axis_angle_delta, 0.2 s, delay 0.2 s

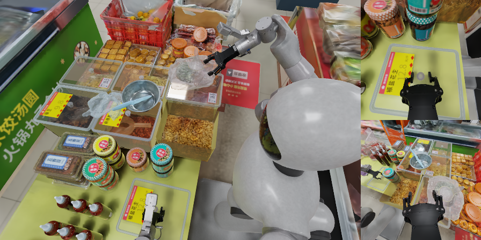R 255 -434 400, 75 28 -59, 36 -93 1, 71. L 379 130 33, 8 -63 -77, -99 -12 0, 49. Camera 245 245 992, 11 -54 -84, -98 -21 1

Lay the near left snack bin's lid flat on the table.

left position: -0.1 1.2 7.7; rotation: -0.65 -0.64 0.40 0.3; gripper: 5.0
